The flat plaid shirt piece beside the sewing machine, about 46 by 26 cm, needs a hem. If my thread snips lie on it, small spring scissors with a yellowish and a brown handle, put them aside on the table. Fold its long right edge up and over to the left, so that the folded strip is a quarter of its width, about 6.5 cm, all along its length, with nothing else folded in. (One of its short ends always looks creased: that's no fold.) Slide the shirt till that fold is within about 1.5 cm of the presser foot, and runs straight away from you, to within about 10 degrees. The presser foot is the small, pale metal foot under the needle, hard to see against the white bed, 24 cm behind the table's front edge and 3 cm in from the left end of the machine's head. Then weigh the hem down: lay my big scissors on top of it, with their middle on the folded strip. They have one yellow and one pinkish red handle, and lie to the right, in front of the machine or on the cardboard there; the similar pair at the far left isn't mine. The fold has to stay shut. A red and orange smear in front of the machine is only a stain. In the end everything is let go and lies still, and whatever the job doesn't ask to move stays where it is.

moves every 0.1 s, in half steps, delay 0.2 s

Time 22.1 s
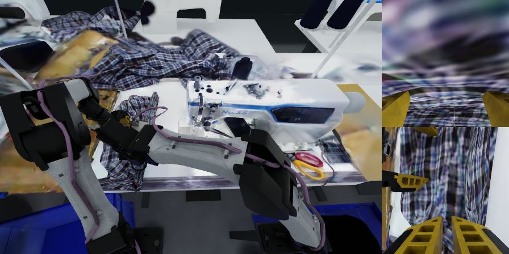C554 R452633316463583542593536510010 L435643339543590494516499599080

R441542499503486509492 L499512494
R441546499506486506492 L500514493
R440552501507486504492 L500512493
R443552503507488504492 L500512493
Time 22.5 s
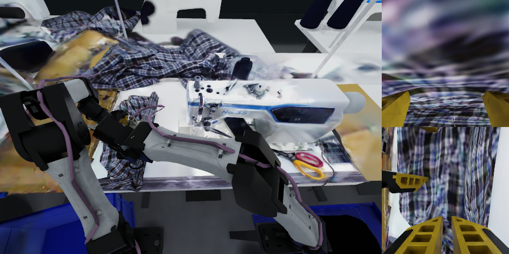C554 R450633317466585540594533510009 L435643339543590494515499599080

R443556503507488504492 L501514491494502501500
R443562503508486503492 L501514491494502501500
R443566503508486503492 L501514491494502501500
R444568502511486502492 L503514492494502501500
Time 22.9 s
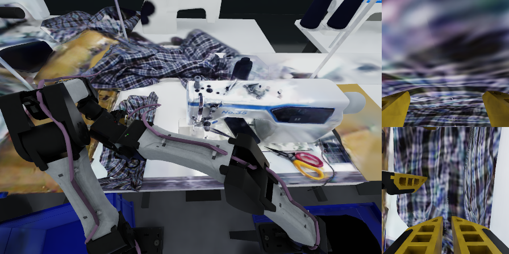C554 R449634317469587539595530509009 L435643339542590495515499599080

R446566503508486505492 L503514492494502501500
R448564502509486508492 L504514491494502501500
R448564502509484508492 L504514491494502501500
R448564502509484508492 L504512491494502501500
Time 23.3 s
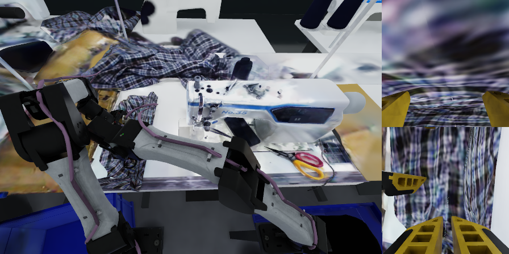C554 R448635317472588540596527508009 L434643339542590495515499599080

R448564502509484508492 L504512491494502501500
R448564502509484508492 L504514491494502501500
R448564502509484508492 L504514491494502501500
R448564502509484508492 L504514491494502501500
R448564502509484508492 L504512491494502501500
R448564502509484508492 L504514491494502501500
R448564502509484508492 L504512491494502501500
R448564502509484508492 L504514491494502501500
R448564502509484508492 L504514491494502501500
R500500500500500500492 L504512491494502501500
L504512491494502501500
R498504499 L504514491494502501500
R494506494 L504512491494502501500
R492506495 L504512491494502501500
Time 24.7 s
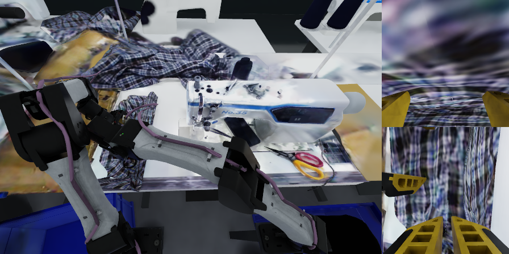C554 R448634317472588540596527507009 L434643339542590495515499599080

R486510496 L504514491494502501500
R479514496 L504514491494502501500
R478514497 L504514491494502501500
R478518497 L504512491494502501500
R474522500 L504514491494502501500
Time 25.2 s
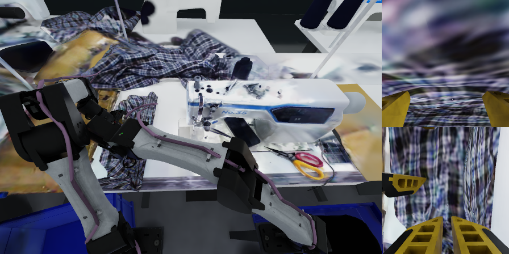C554 R448634317473588539596526507009 L434643339542590495515499599080

R472524499 L504512491494502501500
R469528499502496504492 L503512492494502501500
R467530500504496505492 L503512492494502501500
R464534500504496505492 L503512492494502501500
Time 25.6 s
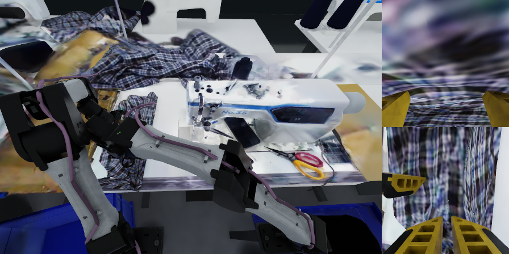C554 R448635317475589538597525507009 L434643339542590495515499599080

R464534500504496505492 L504512491494502501500
R467532500506494506492 L504512491494502501500
R467532500504494508492 L503512492494502501500
R467532500504494508492 L503512492494502501500
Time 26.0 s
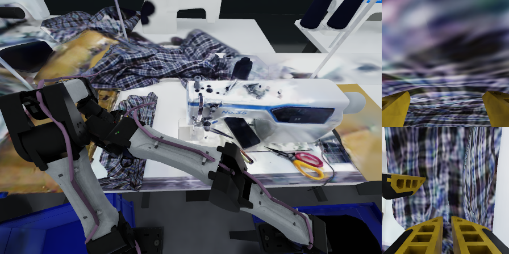C554 R448635317476589538597524506009 L434643339542590495515499599080

R467530500504494508492 L504512491494502501500
R468530501504494508492 L503512492494502501500
R467530500504494508492 L503512492494502501500
R468530501506494506492 L504512491494502501500
R468530501506494506492 L503512492494502501500
R468530501506494506492 L503512492494502501500
R467530500504494508492 L503512492494502501500
R467530500504492508492 L503512492494502501500
R467530500504492508492 L503512492494502501500
R500500500500500500492 L504512491494502501500
L504512491494502501500
L503512492494502501500
R493502496 L503512492494502501500
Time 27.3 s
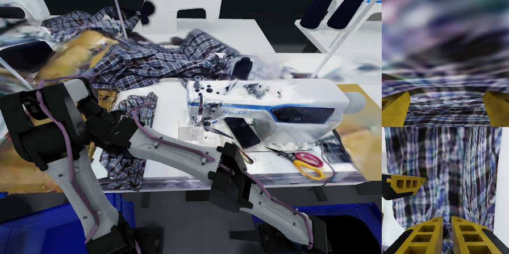C554 R447635317476589538597524505009 L434643339542590495515499599080

R492502495 L503512492494502501500
R493502496502496501514 L503512492494502501500
R493502496502496501506 L503512492494502501500
R493502496 L503512492494502501500
R502502494 L503512492494502501500
R505498496 L501514491496504502500
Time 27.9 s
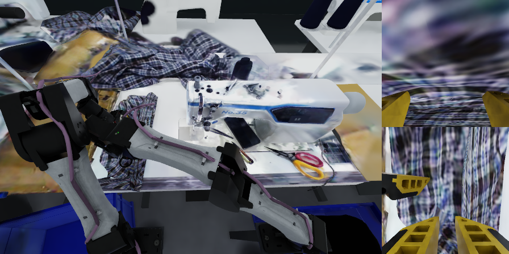C554 R446635317474589538596527505016 L435643339543590495515499599080

R506498499 L501514491495504504500
R507498500 L500514493495502504500
R497502501506492502500 L500514493495502504500
R490504501509486508500 L500514493495504504500
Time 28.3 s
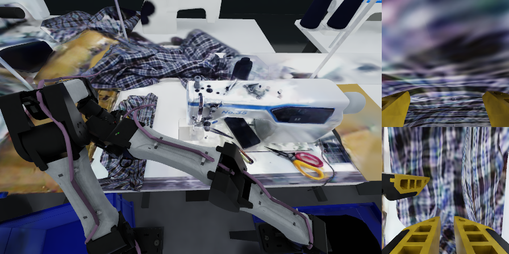C554 R446636317474589537596526505014 L435643339543590495515499599080

R483502501511482512500 L496514495497504505500
R449460512518482531500 L493514496497504505500
R449456512515486529500 L492514497498504506500
R449462512512490525500 L492514497498502506500
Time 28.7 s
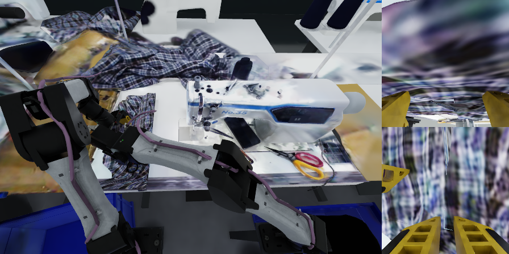C554 R449644315477590536597521510014 L436643338545589494515500599080

R449468512511494524500 L492514497498502506500
R446472513509496523500 L493514496498502506500
R446474513508496524500 L493514496498504506500
R445478514508496524500 L492514497498502506500
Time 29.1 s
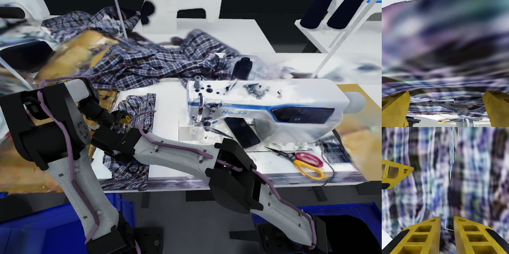C554 R449644315474589537597522514014 L436643338545589494515500599080

R444484513508496524500 L492514497497502508500
R444488513508498524500 L492514497497502508500
R444486513508498524500 L492514497498504506500
R444486513508498524500 L492514497498504506500
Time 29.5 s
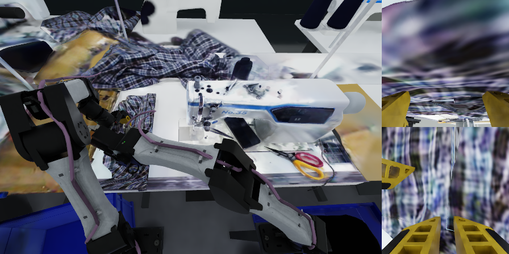C554 R448644315474589537597522514014 L436643338545589494515500599080

R444486513508498524500 L493514496498502506500
R446486513508498524500 L493514496497502508500
R446486513509498523500 L493514496497502508500
R446486513509498523500 L492512497498502506500
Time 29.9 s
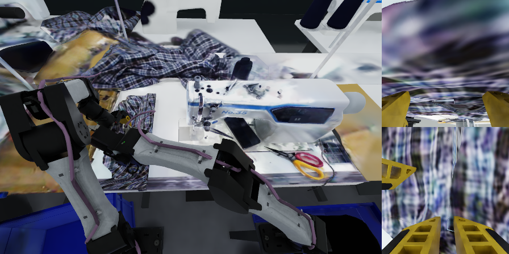C554 R448644315474589537596522514014 L436643338544589494515500599080

R446486513509498523500 L493512496498502506500
R448486514509498523500 L493512496498502506500
R448486514509498523500 L493512496497502508500
R449486512509498523500 L493512496497502508500
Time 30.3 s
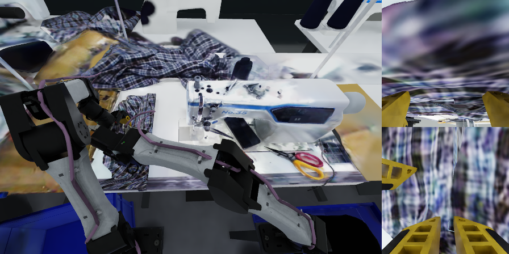C554 R448644316474589537596522515014 L436643339544589494515500599080

R449486512509498523500 L493512496498502506500
R449486512509498523500 L492512497498502506500
R449486512509498523500 L493512496497502508500
R449486512509498523500 L493512496497502508500
R500500500500500500500 L493512496498502506500
L493512496498502506500
L493512496498502506500
R496498502 L493512496498502506500
R494498501501500503486 L493512496498502506500
R494498501501500503486 L493512496497502508500
R491498499 L493512496497504508500
R488496500501498506500 L493512496498502506500
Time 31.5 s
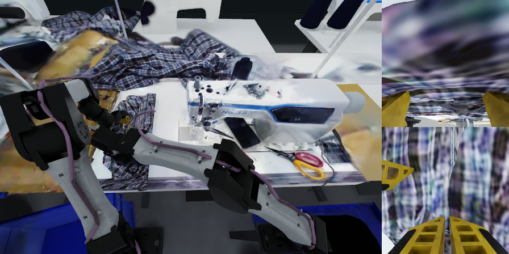C554 R449645316475590537597521514002 L436643339544589494515500599080

R488496500 L493512496498502506500
R489496498 L493512496497502508500
R488496500 L493512496497502508500
R489496498 L493512496498502506500
R489496498 L493512496498502506500
R490496501 L493512496497502508500
R491496499 L493512496497502508500
R491496499 L493512496497502508500
R490496501 L493512496498502506500
R490496501 L493512496497502508500
R490496501 L493512496497502508500
R490496501 L493512496498502506500
R490496501 L493512496498502506500
R491496499 L493512496497502508500
R491496499 L493512496497502508500
R496478499500500514500 L493512496497502508500
R499460497502500525500 L493512496497502508500
R515442495503500528500 L493512496497502508500
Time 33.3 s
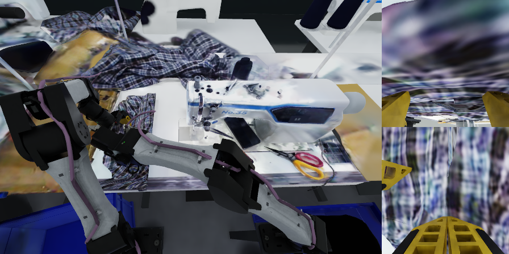C554 R449645316475589537597521514000 L436643339544589494515500599080

R529426493501500527500 L493512496497502508500
R548414486500500522500 L492512497497502508500
R559402483502500516500 L492514497497502508500
R558392485507500512514 L492514497497502508500
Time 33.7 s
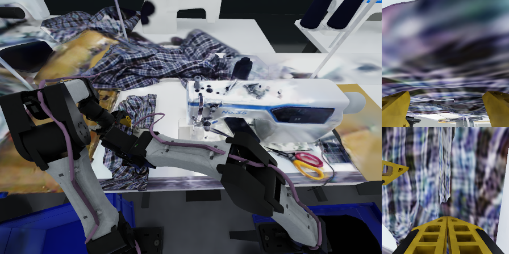C554 R454644314468587537595528514000 L436643338545589493515500599080

R550382492514500512508 L492514497497502508500
R536378500517500514506 L492512497497502508500
R537378502524500511508 L492512497497502508500
R541382503526500508511 L492514497497502508500
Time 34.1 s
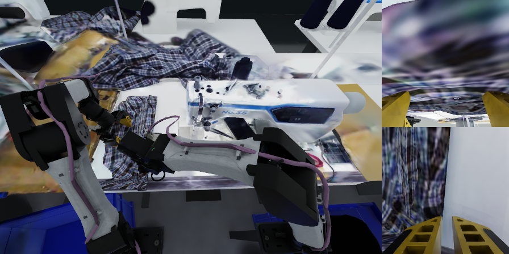C554 R467643308474591532596523514011 L436643338545589493515500599080

R546392499529500503507 L492514497497502508500
R529402503526500505500 L492514497497502508500
R520404506526502508513 L492514497497502508500
R515410510525502509513 L491514496497502508500
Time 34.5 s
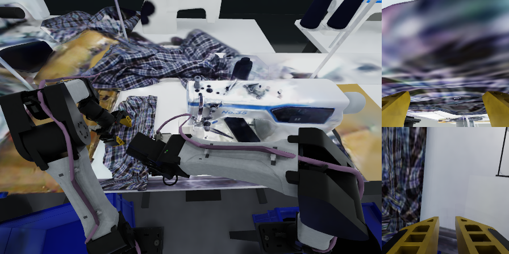C554 R479636303479592534597516517018 L436643338545589493515500599080

R518412509525502509507 L492514497497502508500
R511410509524502511500 L492514497497502508500
R503410514523502513500 L492514497497502508500
R499414516522502514500 L492514497497502508500
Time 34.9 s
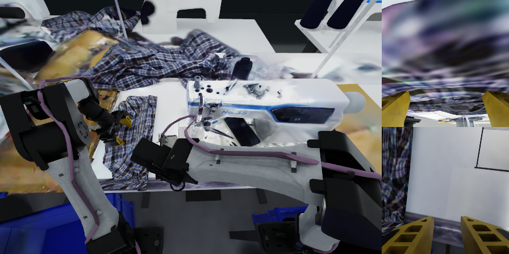C554 R486635300485592537598509519030 L436643338545589493515500599080

R498418518522502514500 L492512497497502508500
R497420515522502514500 L492512497497502508500
R495418516522502514500 L492514497497502508500
R493418514521502516500 L492514497497502508500
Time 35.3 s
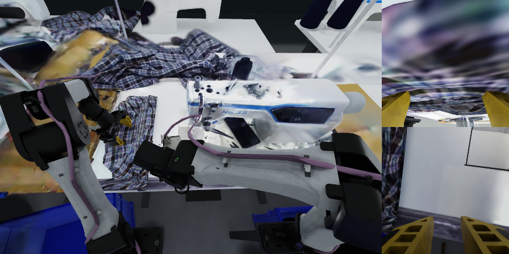C554 R489633299488592538598505520030 L436643338545589493515500599080

R488418518520504518500 L492514497497502508500
R486422522518504519500 L492514497497502508500
R481424521520504520500 L492512497497502508500
R479424522519504522500 L492514497497502508500
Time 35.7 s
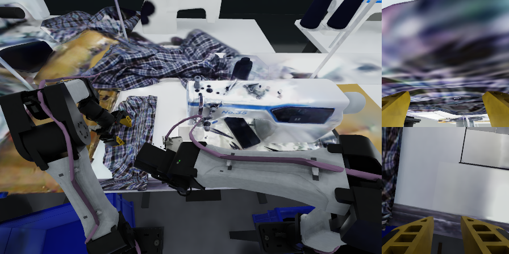C554 R491632298490591539598502520030 L436643338545589493515500599080

R479424522519504522500 L492514497497502508500
R476422522519504522500 L492514497497502508500
R477428521516504523500 L492514497497502508500
R476444518512502518500 L492514497497502508500
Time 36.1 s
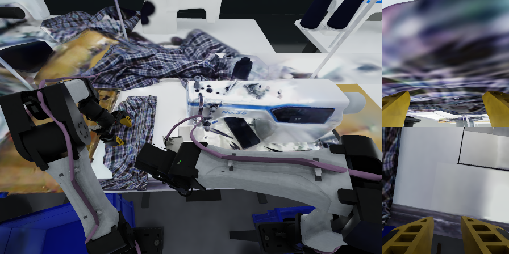C554 R491631299489591541598502520030 L436643338545589493515500599080

R480464513507502514500 L492512497497502508500
R483484508504500508500 L492514497497502508500
R493498503 L492514497497502508500
L492514497497502508500
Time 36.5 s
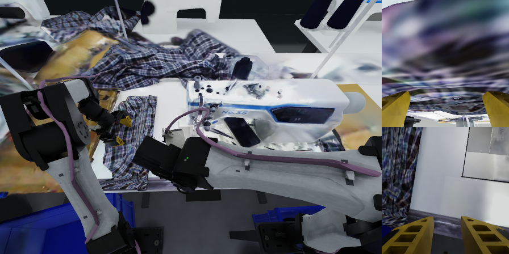C554 R489623301483587547598509520030 L436643338545589493515500599080

L492514497497502508500
L492512497497502508500
L492514497497502508500
R529504495497494498505 L492494497497502508500
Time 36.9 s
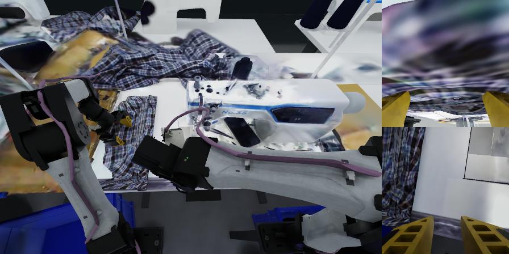C554 R488623301482586547598509520030 L436643338545589493515500599080

R559506493498488496505 L491476499497502508500
R588510490496482495500 L491458499497502508500
R575510492494482494500 L491454499498502506500
R571512494494480494506 L496452495503506507500
R569518490494476494506 L504450491507510507500
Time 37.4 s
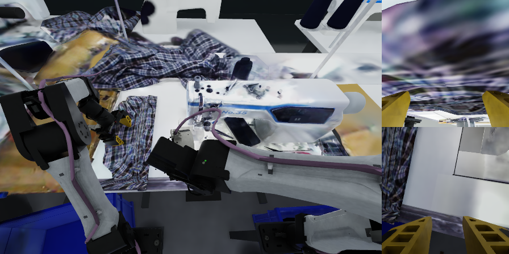C554 R497622300481586547597508524034 L435642338543590492516501599080

R586526485492474490500 L508444488512514508500
R569520486493478493500 L511442490513514506500
R567516489493478496505 L510438492518518509494
R572522485493476493505 L511438495524522511494
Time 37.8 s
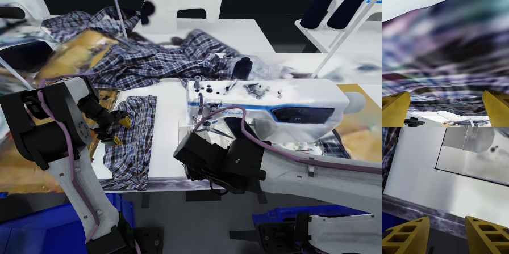C554 R509622300479587545595506531039 L435642337540591489519503598080

R587526480491472492500 L510440492527524513500
R569522483493476493500 L508442498528520511500
R568522480491474492506 L506444502530522513500
R574528479490472489506 L505446503532524514500
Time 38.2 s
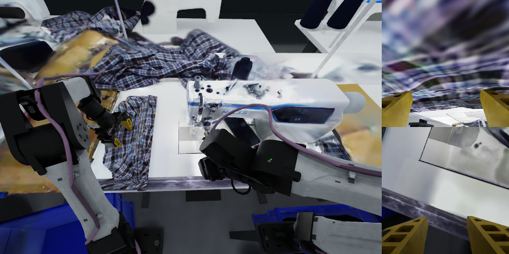C554 R521622300477587543592506538043 L437640334537592489528500596075

R589532474489470488500 L507446500532526514500
R577530474488476490500 L507446504530522513500
R573530469488472490505 L506446506530522513492
R576532468486470488505 L506448506532524514492
